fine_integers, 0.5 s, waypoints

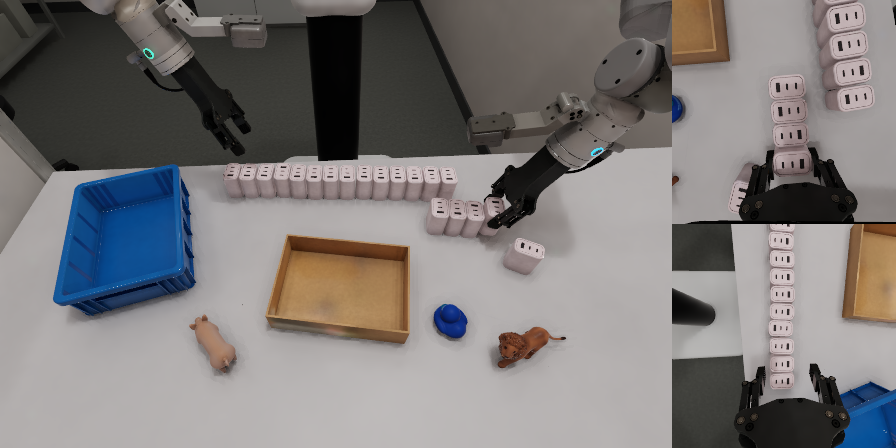R 370 -159 132, 8 43 -90, 100 1 9, 57. L 475 264 55, -5 -33 -94, -99 13 0, 43. Camera 848 7 510, -61 -1 -79, 0 100 -2
36950,-15926,13174,-19831,-20365,-5336,5731,47467,26385,5504,18847,-21557,3269,4337

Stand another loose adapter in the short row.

36950,-15927,13172,-19829,-20381,-5327,5816,47486,26333,4201,18859,-21532,3218,3476
